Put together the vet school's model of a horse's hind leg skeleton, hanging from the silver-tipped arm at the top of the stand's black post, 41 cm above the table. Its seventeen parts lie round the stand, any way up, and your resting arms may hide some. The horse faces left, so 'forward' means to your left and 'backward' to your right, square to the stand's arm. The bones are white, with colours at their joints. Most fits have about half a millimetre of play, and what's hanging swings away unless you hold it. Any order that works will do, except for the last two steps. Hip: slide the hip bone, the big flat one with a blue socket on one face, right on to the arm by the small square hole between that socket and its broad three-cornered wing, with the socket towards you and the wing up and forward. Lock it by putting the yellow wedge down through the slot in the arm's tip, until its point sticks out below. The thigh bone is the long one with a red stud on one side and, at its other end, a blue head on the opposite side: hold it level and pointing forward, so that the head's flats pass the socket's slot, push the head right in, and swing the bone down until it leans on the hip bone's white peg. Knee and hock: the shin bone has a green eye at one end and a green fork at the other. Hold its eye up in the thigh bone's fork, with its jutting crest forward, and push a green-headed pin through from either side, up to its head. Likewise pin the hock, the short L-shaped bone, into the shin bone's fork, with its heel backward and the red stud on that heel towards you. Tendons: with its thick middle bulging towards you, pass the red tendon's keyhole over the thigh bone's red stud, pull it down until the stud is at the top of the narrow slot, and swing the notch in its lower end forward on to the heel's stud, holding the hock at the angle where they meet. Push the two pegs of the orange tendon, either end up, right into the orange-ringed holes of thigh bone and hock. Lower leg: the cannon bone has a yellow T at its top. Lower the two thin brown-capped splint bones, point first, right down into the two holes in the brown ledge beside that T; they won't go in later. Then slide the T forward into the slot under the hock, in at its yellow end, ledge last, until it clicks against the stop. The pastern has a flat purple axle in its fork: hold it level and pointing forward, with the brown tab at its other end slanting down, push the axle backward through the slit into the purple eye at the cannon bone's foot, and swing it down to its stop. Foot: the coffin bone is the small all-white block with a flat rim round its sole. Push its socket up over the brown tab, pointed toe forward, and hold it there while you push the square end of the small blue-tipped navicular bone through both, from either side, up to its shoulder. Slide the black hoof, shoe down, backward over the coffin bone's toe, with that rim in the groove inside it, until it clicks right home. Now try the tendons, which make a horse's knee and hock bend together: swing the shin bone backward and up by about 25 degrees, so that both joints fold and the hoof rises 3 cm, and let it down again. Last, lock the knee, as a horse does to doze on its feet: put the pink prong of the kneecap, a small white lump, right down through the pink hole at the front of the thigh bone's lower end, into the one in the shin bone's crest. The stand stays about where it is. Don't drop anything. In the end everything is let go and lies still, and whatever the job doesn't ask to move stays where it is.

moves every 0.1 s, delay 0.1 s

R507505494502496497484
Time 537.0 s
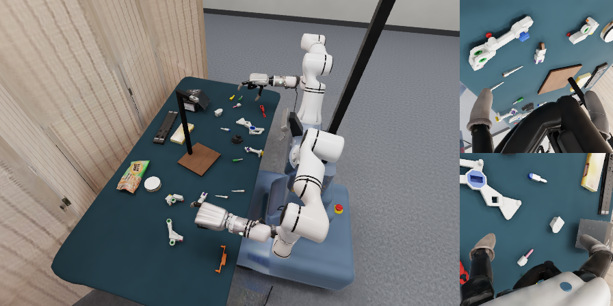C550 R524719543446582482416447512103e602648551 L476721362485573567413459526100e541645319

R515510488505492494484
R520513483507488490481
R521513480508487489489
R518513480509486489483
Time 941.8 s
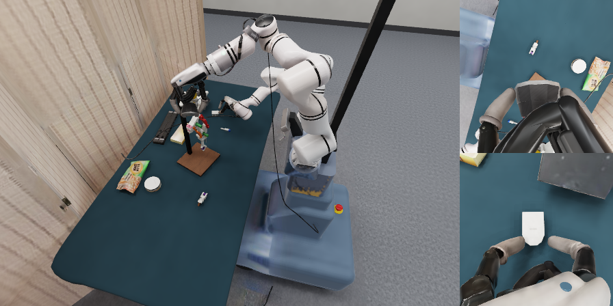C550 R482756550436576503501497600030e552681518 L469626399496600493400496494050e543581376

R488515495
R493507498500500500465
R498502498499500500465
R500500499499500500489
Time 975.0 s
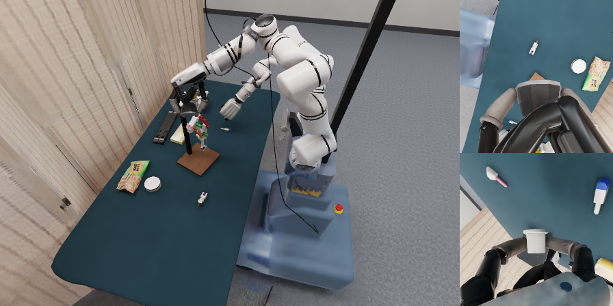C550 R495737525471565570453554431022e577648550 L469625399496600493400496494050e543581376

R492501474499486514490
R497504470497486513490
R499505467496486512490
R505508464494485511490
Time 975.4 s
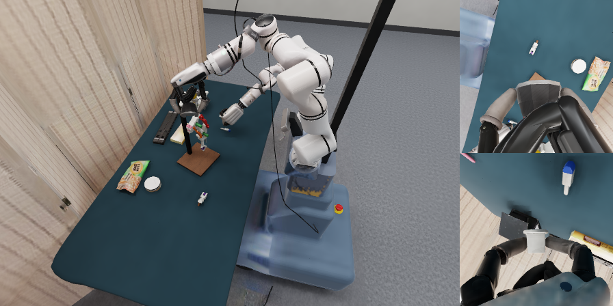C550 R492737515445557561459545421022e586659549 L469625399496600493400496494050e543581376

R508509462492485511490
R515511462491485510490
R518512460490485509490
R523512461489486507490
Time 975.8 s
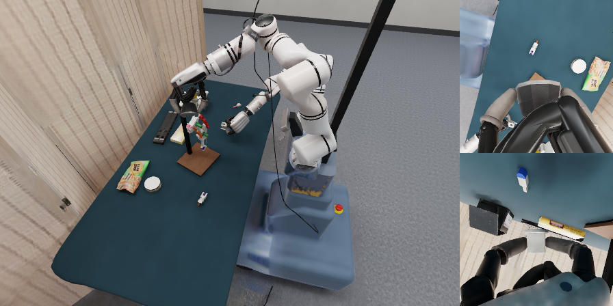C550 R495741502428553544469533411022e592666547 L469625399496600493400496494050e543581376

R525512462488486507490
R529512464486486506490
R532511466485486504490
R529508472487488503490
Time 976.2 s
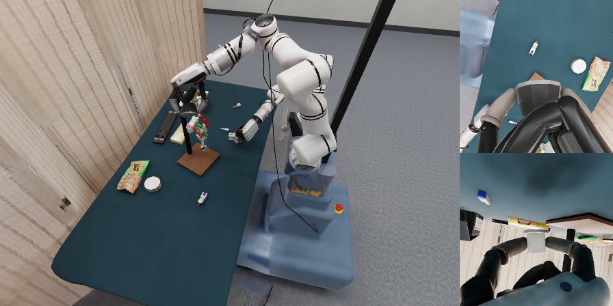C550 R506747486416551517488513402022e593674543 L469625399496600493400496494050e543581376

R525506477488490503490
R514511486493495502490
R505517493497498501490
R500515497
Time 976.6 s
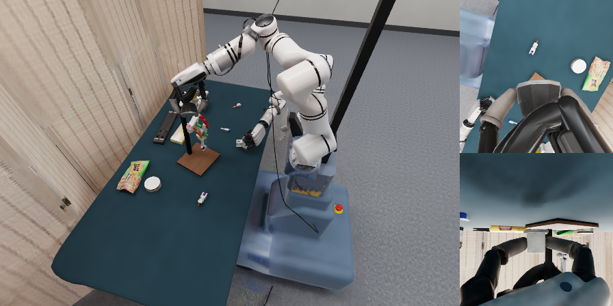C550 R514752479413550502498500400022e591680539 L469625399496600493400496494050e543581376

R500510497
R499503497
R500501498
hold
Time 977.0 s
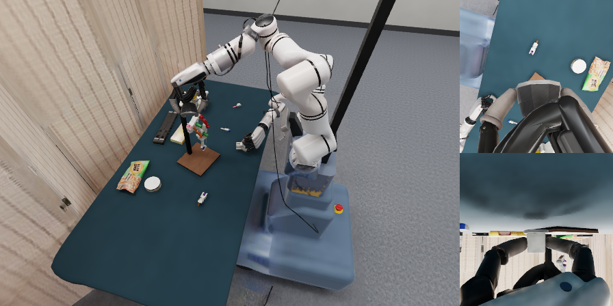C550 R514755479413550501498500400022e590684536 L469625399496600493400496494050e543581376

hold
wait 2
R500503499
R500507499
R500508499
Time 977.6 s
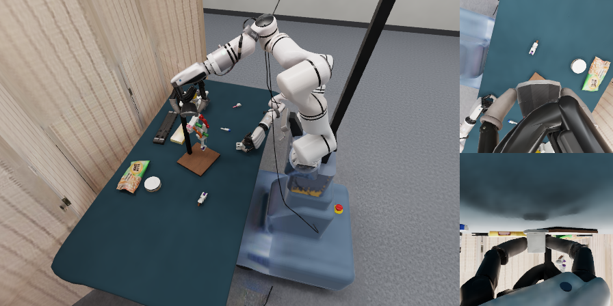C550 R514756479413549501498500400022e589685535 L469625399496600493400496494050e543581376

R500507499499501500490
R500504499
R500502499
R500503501
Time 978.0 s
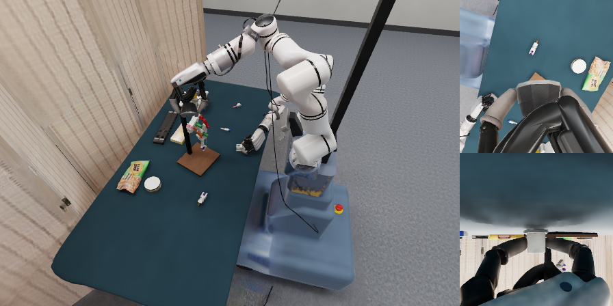C550 R515759478413549501498499400022e588687533 L469625399496600493400496494050e543581376

R500504501
R499503500
hold
hold
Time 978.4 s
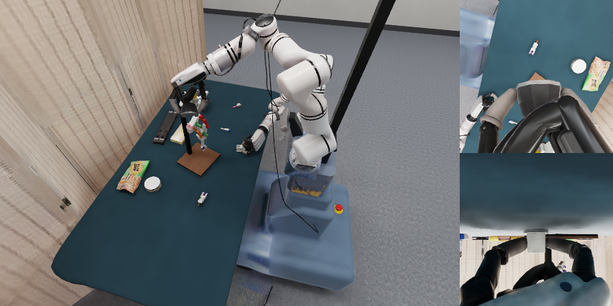C550 R515760479413549501498499400022e588688532 L469625399496600493400496494050e543581376

hold
hold
R500501501500500500519
R500501500500500500519
R500500500500500500515
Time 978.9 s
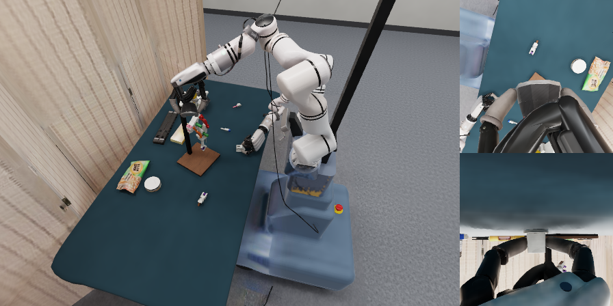C550 R515760479413549501498499400023e588688532 L469625399496600493400496494050e543581376

R500500500500500500505
hold
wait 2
R505497500
R510494500
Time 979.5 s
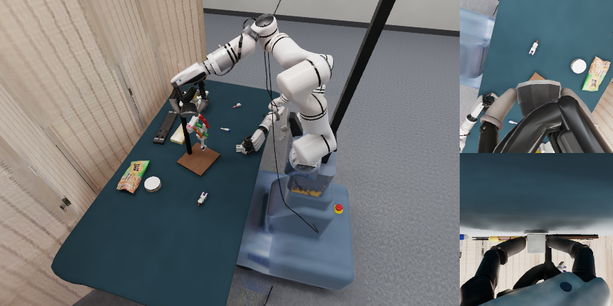C550 R515760478413549501498499400026e588688532 L469625399496600493400496494050e543581376

R514494501
R513495502
R511496502
R509497502
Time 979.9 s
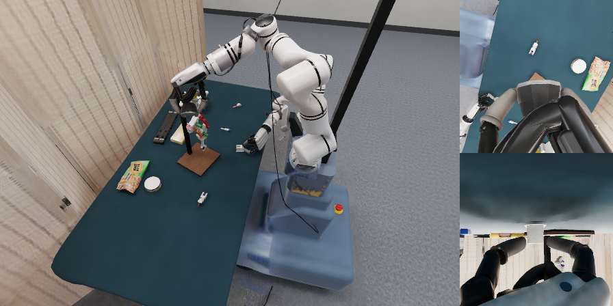C550 R519757478413549501498498400026e592685534 L469625399496600493400496494050e543581376

R508498501
R507498501
R507498501
R508498501
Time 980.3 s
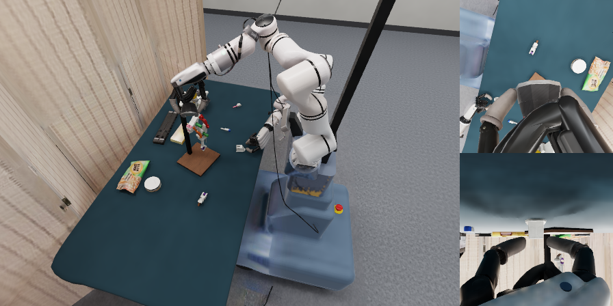C550 R521755478413549501498498400027e594684536 L469625399496600493400496494050e543581376

R505499501
R503501501
R501501501
hold
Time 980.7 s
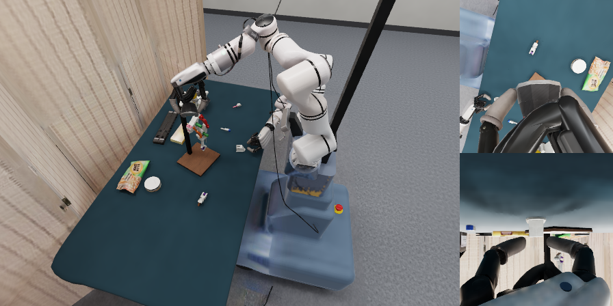C550 R523755478413549501498499400027e595682537 L469625399496600493400496494050e542581376

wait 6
R502495509500500494500 L490509505502504497490
R504491517500500488500 L480518510503508494490
R502486525501500485505 L474526512504511492490
R501485527500499482505 L472530514504512491490
R497484525501499482505 L479532513505513491490
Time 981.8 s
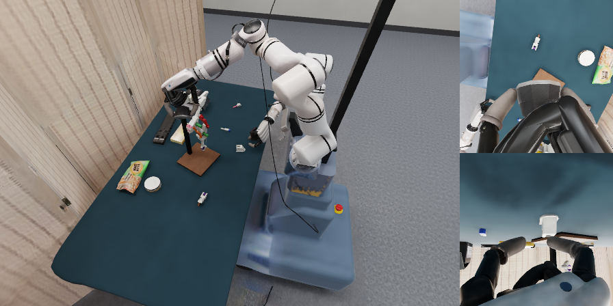C550 R525751485424565500498498400027e593672544 L461633403504600497400504506050e539583374

R494484521502499482500 L486532512505513491490
R491485513501499481500 L497532509505513491490
R488486510501500482500 L505532507505513491490
R485487501501499482505 L515532504505514490490
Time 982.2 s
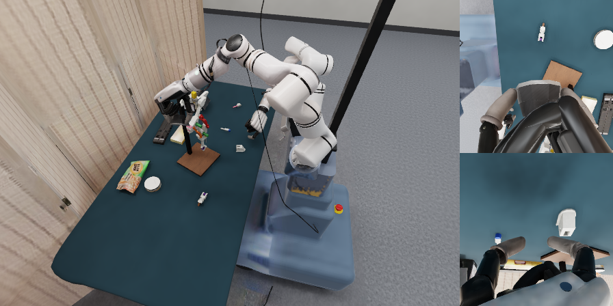C550 R523746492446584501497499400028e582655550 L457646408517599501405516526050e536585369

R483489496500499482505 L522531503505513490490
R480490488500499483505 L524527501505511492490
R480492484501499482500 L523523501504510493490
R479494478501498482500 L513512500502505496490
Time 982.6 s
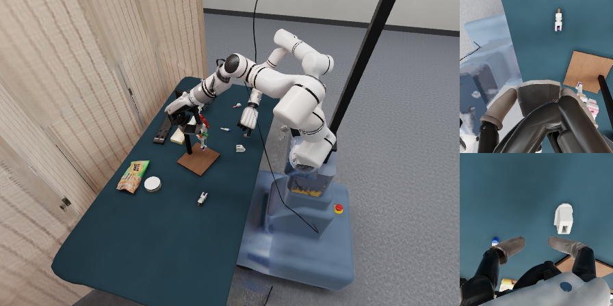C550 R518742490472596500496499400030e566645546 L465658409529596502414525544050e538586361

R477496475500498483500 L504504500
R482499472499498485500
R485500473499498487500
R493509484500498493500
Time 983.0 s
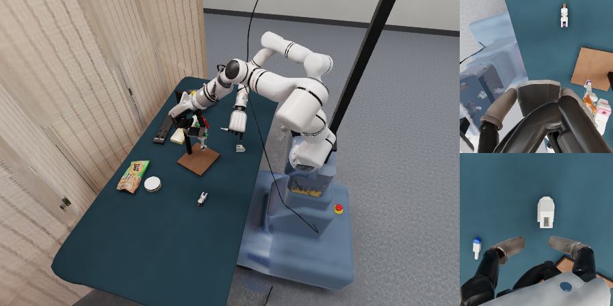C550 R510741482496600501496501400030e550643537 L467660409532595502416527546050e539586359

R497516492
R503518498
R502516498
R502511498
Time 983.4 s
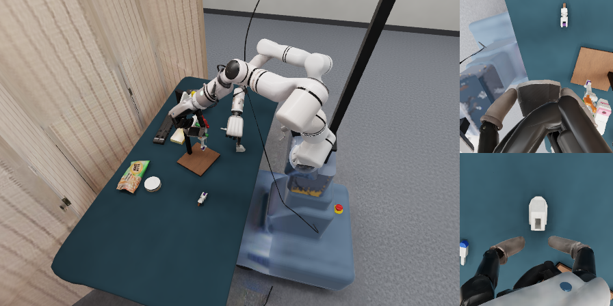C550 R508747479499600501498501400030e545648532 L467660409531595502416527546050e539586359

R502508498
R501503498
R501502499
hold
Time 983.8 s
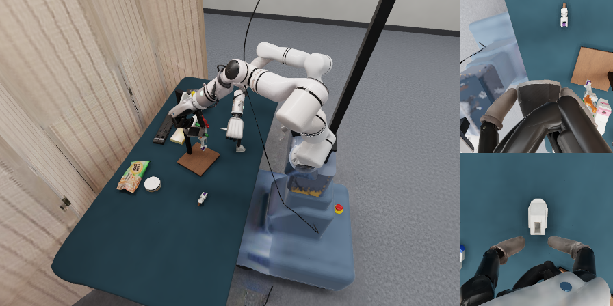C550 R508749479500600501498501400030e545651531 L467660409531595502416527546050e539586359

hold
R501500498
R501500498
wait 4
R500506500
R500513500
R501516500
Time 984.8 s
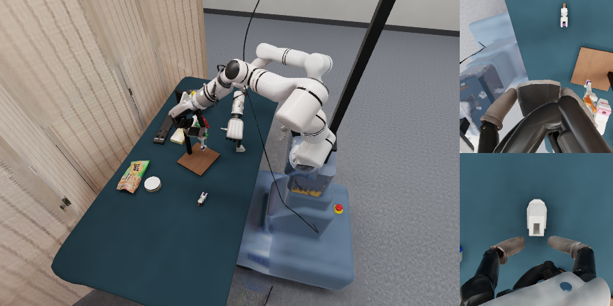C550 R508751479500600501498501400030e545652531 L467660409531595502416527546050e539586359

R501516501500501499500
R500516501
R501516501
R502510500499500500465
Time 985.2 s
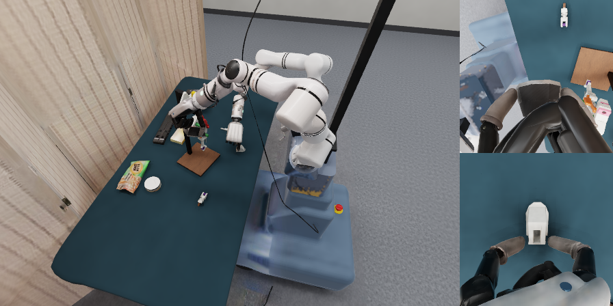C550 R508757479500600501498501400030e545658529 L467660409531595502416527546050e539586359

R501503500500500500465
R500500501500501500484
R499500501500501500484
R498500502500501500484
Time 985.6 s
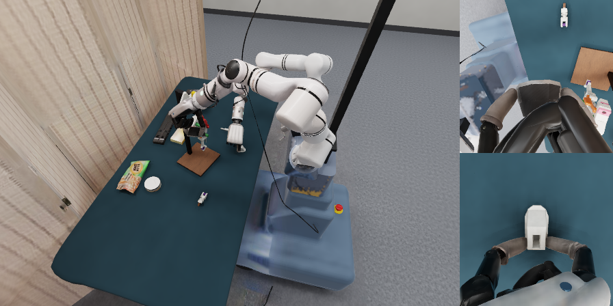C550 R509759478500600500498500400021e545660528 L467660409531595502416527546050e539586359

R498494502
R500488500
R498471501
R497458501
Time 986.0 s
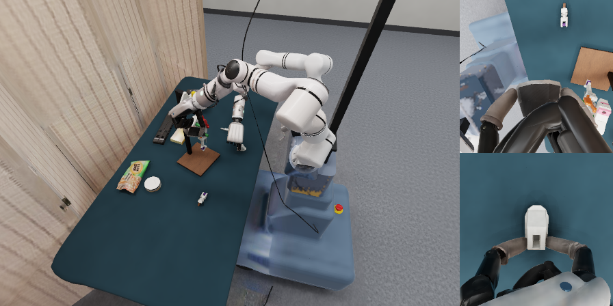C550 R509755478501600500497500400021e545657529 L467660409531595502416527546050e539586359

R495470502
R496490502
hold
hold
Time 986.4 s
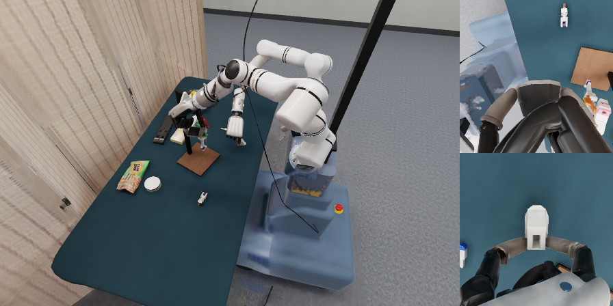C550 R508746479500600500497500400021e545647532 L467660409531595502416527546050e539586359

hold
R498483497499503499490
R497467493498507498490
R492450491497511497490
R491444492497513496490
R490441491496513497490
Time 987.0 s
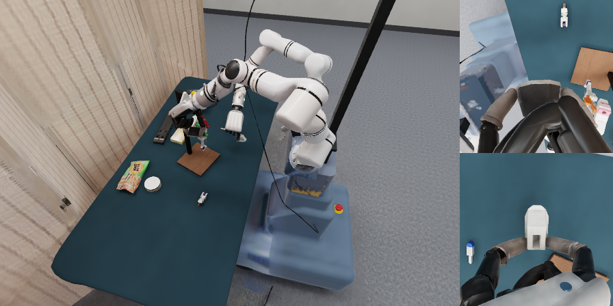C550 R508732476506600496486497401021e548636534 L467660409531595502416527546050e539586359

R491441491496513497490
R491441490496514496490
R491441490496515496490
R491441489496516496490
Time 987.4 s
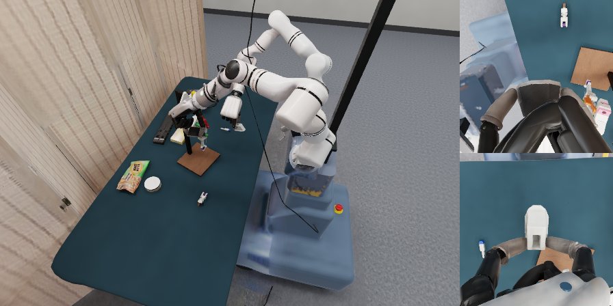C550 R506709471511599489466493406021e555617534 L467660409531595502416527546050e539586359

R491441489496517495490
R491444489495517495490
R492447489495518496490e530469490
R493453488495518495490e529473490
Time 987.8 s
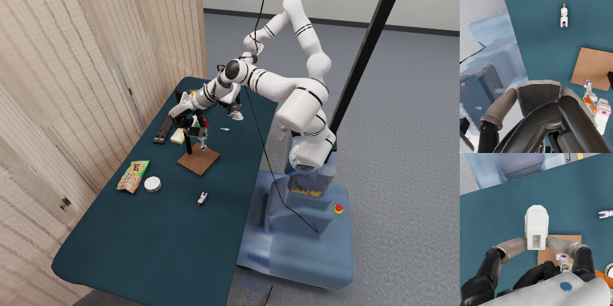C550 R503686466516596478444491418021e565601530 L467660409531595502416527546050e539586359

R492457488496517495490
R492463488496517495490
R493467488496517496490
R493473489496518495490
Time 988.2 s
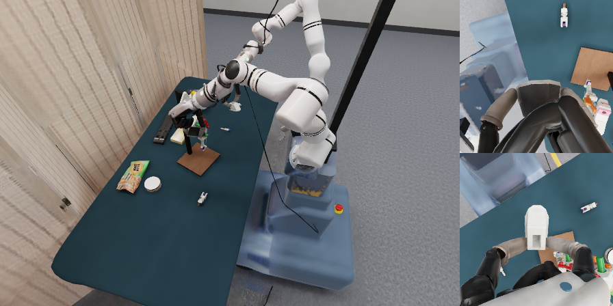C550 R500670461518593466424491436021e575592525 L467660409531595502416527546050e539586359

R492477488495517495490
R492483488496517495490
R493487487496517495490
R492492487497517496490
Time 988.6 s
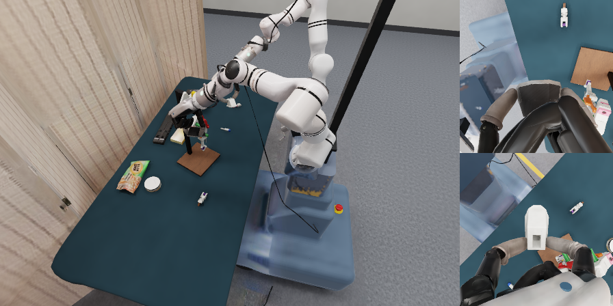C550 R498662456516588455409495458021e580587520 L467660409531595502416527546050e539586359

R492495486496517495490
R492500485495517494490
R493504483494518493490
R492509483496517494490
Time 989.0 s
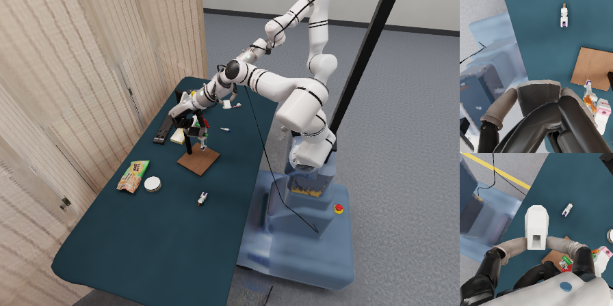C550 R494660450510583445401501483021e578585514 L467660409531595502416527546050e539586359

R491511482496517494490
R490513481496517494490
R490514480496517493490
R490516479496516493490
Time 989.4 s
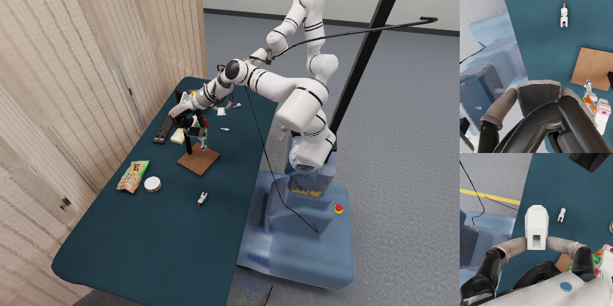C550 R490664443502578437401509508021e568585506 L467660409531595502416527546050e539586359

R489517478495517493490
R488518477495517494490
R488517476495517494490
R489515478496515494490
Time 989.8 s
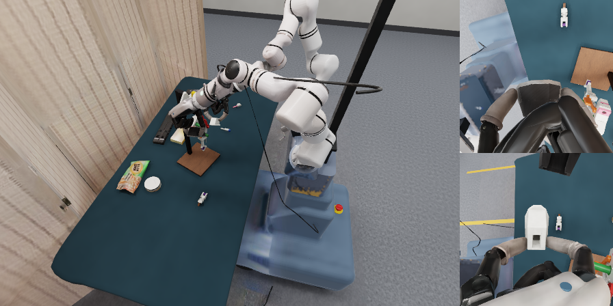C550 R485670434492573432407520532022e558587492 L467660409531595502416527546050e539586359

R490512480496513494490
R492504485498507497490
R494497490
R496495494
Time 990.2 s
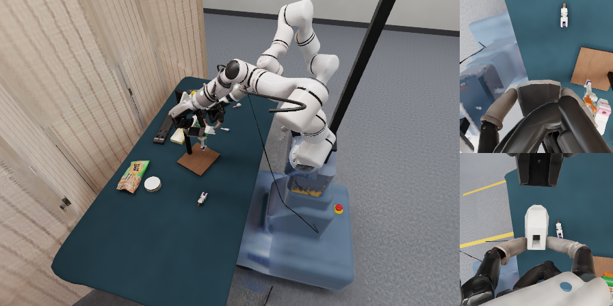C550 R481673427487570430414526543022e553591482 L467660409531595502416527546050e539586359

R498496495
R500499497
Re496502502
hold
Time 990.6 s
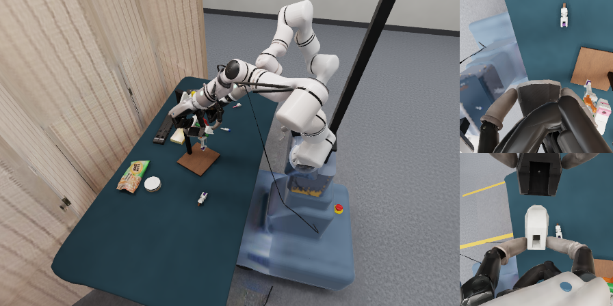C550 R480672426486570430414526543022e552591481 L467660409531595502416527546050e539586359

hold
hold
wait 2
R498498497
R496496494
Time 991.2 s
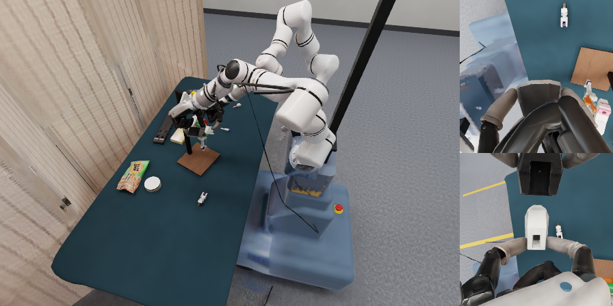C550 R480672426486570430414526543022e552592482 L467660409531595502416527546050e539586359

R495495492499501499490
R497496492
R498497493
R499498494
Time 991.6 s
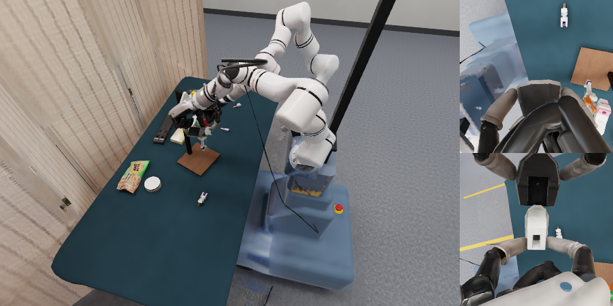C550 R478670424486570430414527544022e551592480 L467660409531595502416527546050e539586359

R499498495
R499497496
R499497496
R499497496
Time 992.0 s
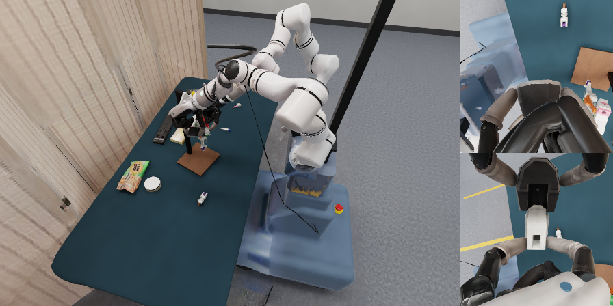C550 R477670422486570430415527544022e550593479 L467660409531595502416527546050e539586359

R499497496
R499497496
R499497496
R499496495
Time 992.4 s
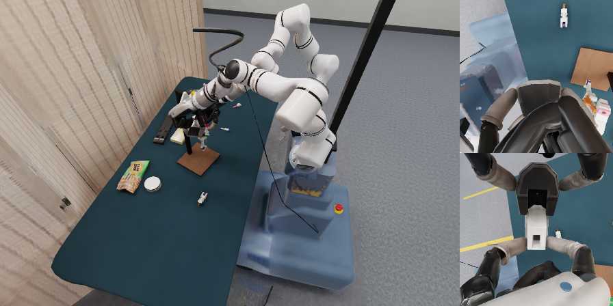C550 R476669422486570430415527544022e550593479 L467660409531595502416527546050e539586359

R498496495
R498495494
R498495495 L501500502
R499496495 L502500502
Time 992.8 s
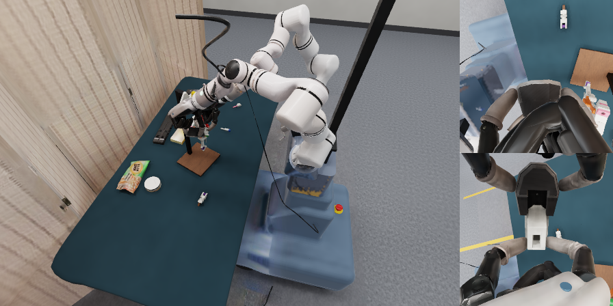C550 R476669421487571431415528545022e550594478 L467659408531595502415527546050e539586359

R499496496 L502501502
R499496496 L502501502
R499496496 L502501502
R499496496 L501500502
R499496496 L501500502
R499496496 L501500502
R499496496 L501500502
R499496496 L501500502
R499496496 L501500502
R499496496 L501500502
R499496496 L501500502
R500497497 L501500502
R500498498 L501500502
R501498498
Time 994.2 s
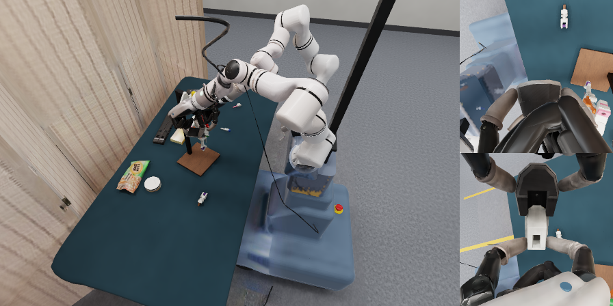C550 R476669421487571431415528545022e550594478 L467660409531595502415527546050e539586359

R501499499
R501500500
R502500500
R502501500
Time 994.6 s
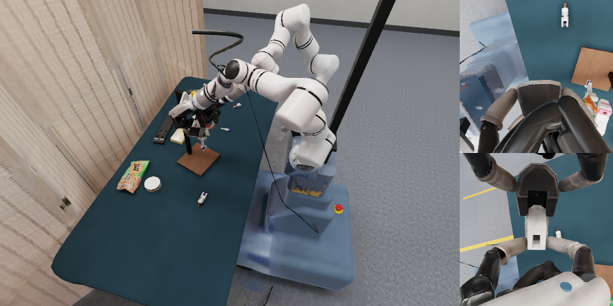C550 R476669422486570430415527545022e550593479 L468660409532595502416527546050e539586359

R502502500
R503502501 L498499499
R504503502 L498499499
R504503503 L498499498
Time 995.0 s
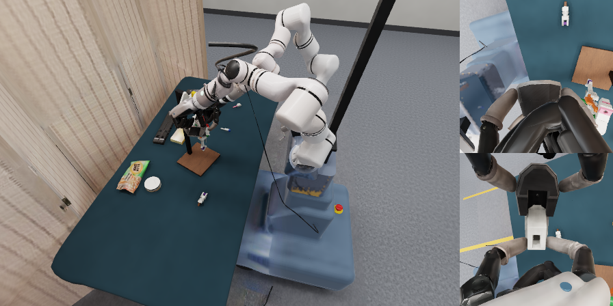C550 R477669422486570430414527544022e550593479 L468660410532595502416527547050e539586359

R504504503 L498499498
R503502503
R504503504
R502501503
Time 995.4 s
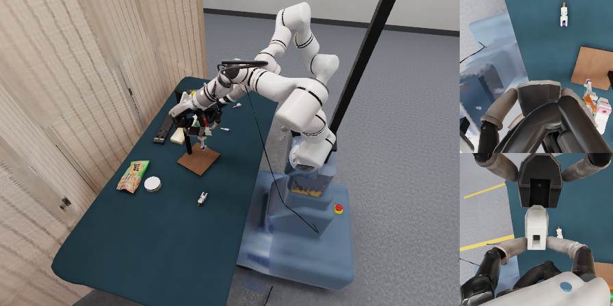C550 R478671423487570430414528544022e551592480 L468660410531595502416527547050e539586359

L500501498
R499498500
hold
hold
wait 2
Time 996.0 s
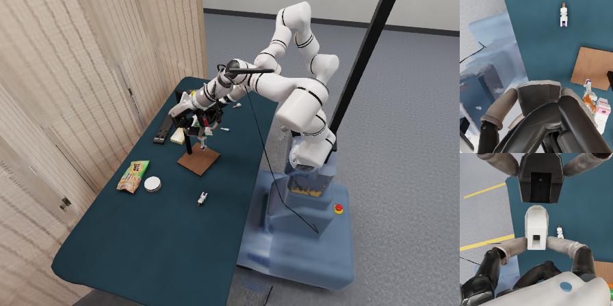C550 R479671424487570430414528544022e551592481 L467660409531595502416527546050e539586359

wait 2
R497501500498498501490
R495502499496496502490
R495501499498498502490
R496498497
